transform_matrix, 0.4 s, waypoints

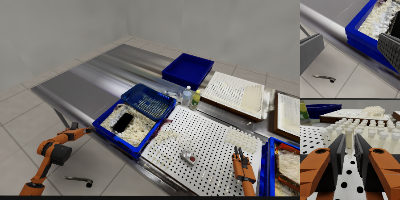R 476 -526 52, 94 -29 -19, -30 -96 -1, 13. L 553 390 159, 75 1 -66, 2 -100 2, 73. Base. Camera 53 4 858, 73 0 -69, 0 -100 0
right matrix: 0.176 -0.295 0.939 0.476 -0.061 -0.955 -0.289 -0.526 0.982 -0.006 -0.187 0.052; gripper: 0.013
left matrix: 0.663 0.023 0.748 0.553 0.027 -1.000 0.007 0.390 0.748 0.015 -0.664 0.159; gripper: 0.073
base: 0.000 0.000 0.000

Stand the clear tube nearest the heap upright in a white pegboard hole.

right matrix: 0.176 -0.295 0.939 0.476 -0.061 -0.955 -0.289 -0.528 0.982 -0.006 -0.187 0.049; gripper: 0.007
left matrix: 0.666 0.017 0.746 0.553 0.016 -1.000 0.008 0.390 0.746 0.007 -0.666 0.159
